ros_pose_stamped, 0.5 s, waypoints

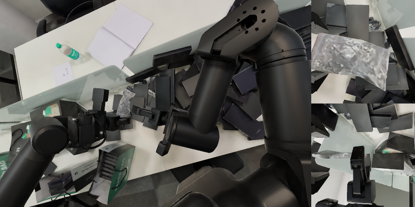R 357 -11 320, 79 50 -36, 21 33 92, 66. L 387 86 272, 1 -23 -97, -71 -69 16, 69. Camera 230 -123 877, 18 9 -98, -61 -77 -18
right_pose: {position: {x: 0.3574, y: -0.0112, z: 0.3198}, orientation: {x: 0.338, y: 0.751, z: 0.472, w: 0.315}}
right_gripper: {position: 0.0661}
left_pose: {position: {x: 0.3868, y: 0.0858, z: 0.2724}, orientation: {x: 0.917, y: -0.381, z: 0.049, w: 0.105}}
left_gripper: {position: 0.0689}

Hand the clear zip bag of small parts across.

right_pose: {position: {x: 0.4144, y: 0.0285, z: 0.2922}, orientation: {x: 0.354, y: 0.748, z: 0.443, w: 0.345}}
right_gripper: {position: 0.0432}
left_pose: {position: {x: 0.3865, y: 0.0860, z: 0.2725}, orientation: {x: 0.917, y: -0.382, z: 0.049, w: 0.106}}
left_gripper: {position: 0.0445}
